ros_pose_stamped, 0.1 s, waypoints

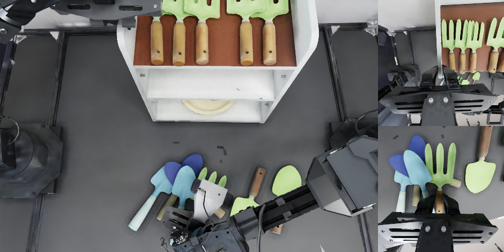R -159 2 26, 27 -7 -96, -41 -91 -5, 20. L 152 119 396, 34 1 -94, -3 -100 -3, 11. Camera -160 3 791, 31 2 -95, -1 -100 -2
right_pose: {position: {x: -0.1586, y: 0.0024, z: 0.0262}, orientation: {x: 0.967, y: -0.211, z: 0.141, w: 0.004}}
right_gripper: {position: 0.0200}
left_pose: {position: {x: 0.1519, y: 0.1186, z: 0.3958}, orientation: {x: -0.985, y: 0.017, z: -0.172, w: 0.010}}
left_gripper: {position: 0.0110}

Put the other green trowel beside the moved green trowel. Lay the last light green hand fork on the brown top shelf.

right_pose: {position: {x: -0.1694, y: -0.0157, z: 0.0364}, orientation: {x: 0.968, y: -0.206, z: 0.146, w: 0.005}}
right_gripper: {position: 0.0000}
left_pose: {position: {x: 0.1518, y: 0.1185, z: 0.3954}, orientation: {x: -0.985, y: 0.019, z: -0.172, w: 0.011}}
left_gripper: {position: 0.0000}
